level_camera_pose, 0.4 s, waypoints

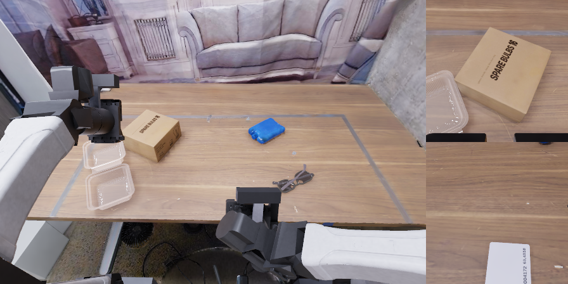R 85 580 256, -3 56 83, 100 4 1, 74. L -252 417 415, 1 67 74, 100 -1 -1, 0. Camera 622, -1 72 69, 100 1 0
R521645314497556583600504501074 L437604354501567574600499499000

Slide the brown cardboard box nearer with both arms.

R508639330485544589595480525000 L421614379532555578594494466000
